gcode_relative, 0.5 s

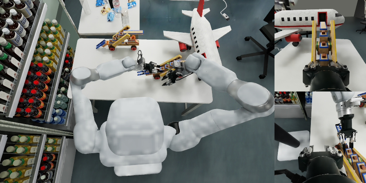R 369 -219 206, -2 46 -89, 99 -9 -7, 41. L 518 -245 102, 2 -87 -50, -100 -2 -1, 31. Camera -27 -25 1216, 32 -1 -95, -6 -100 -1

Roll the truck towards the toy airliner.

T1 G91 G1 X0.0 Y0.0 Z0.0 A0.0 B0.0 C0.0 S41.8
T2 G91 G1 X0.7 Y-19.8 Z0.7 A0.0 B0.0 C0.0 S24.2
